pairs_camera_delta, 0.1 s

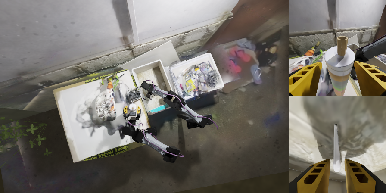R 78 -87 1546, 11 -20 97, -93 -35 3, 27. L -89 78 1189, 4 -98 18, 100 4 0, 71. Camera 1367, 0 -5 -100

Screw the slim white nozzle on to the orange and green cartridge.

R: position x=+1 y=+1 z=+0 grip=-27 | L: position x=+0 y=+0 z=-1 rotation rx=+0.4 ry=+0.0 rz=+0.0 grip=-43
